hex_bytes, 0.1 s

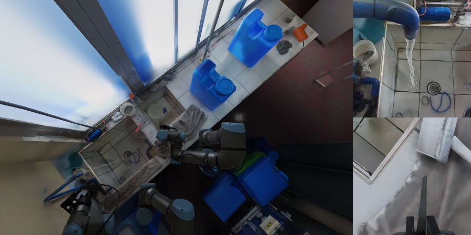R -104 1303 57, 0 100 -1, 99 0 -15, 16. L -527 952 -264, -33 88 34, 73 1 68, 88. Camera 1378, 0 98 18, 100 0 0

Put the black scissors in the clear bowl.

8007FF7E9800800800FFA800800800800800800000
